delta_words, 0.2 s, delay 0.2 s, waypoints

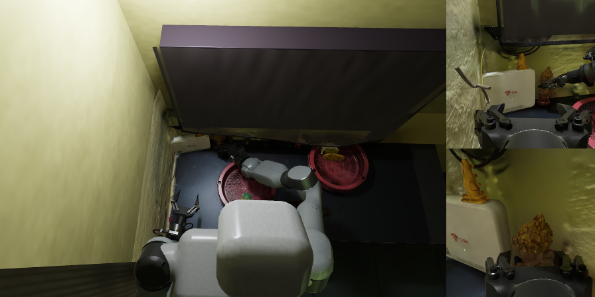R -42 1452 619, -56 45 69, 79 6 61, 68. L -178 1335 286, 19 26 95, 98 1 -19, 89. Camera 1540, -1 93 36, 100 1 0

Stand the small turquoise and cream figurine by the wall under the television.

R right 22 up 10 near 32 tipaway 0 open 8
